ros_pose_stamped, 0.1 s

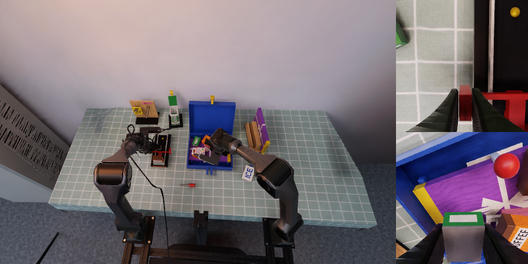R 337 -56 87, 24 -9 -97, 38 93 0, 32. L 353 295 54, 26 -1 -97, -1 -100 0, 10. Camera -126 20 1053, 50 3 -86, 2 -100 -2
right_pose: {position: {x: 0.3367, y: -0.0562, z: 0.0874}, orientation: {x: 0.191, y: 0.973, z: -0.023, w: 0.130}}
right_gripper: {position: 0.0318}
left_pose: {position: {x: 0.3532, y: 0.2947, z: 0.0539}, orientation: {x: 0.992, y: -0.006, z: 0.129, w: 0.002}}
left_gripper: {position: 0.0099}

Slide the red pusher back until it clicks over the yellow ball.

right_gripper: {position: 0.0264}
left_pose: {position: {x: 0.3763, y: 0.2940, z: 0.0549}, orientation: {x: 0.992, y: -0.006, z: 0.129, w: 0.002}}
left_gripper: {position: 0.0051}
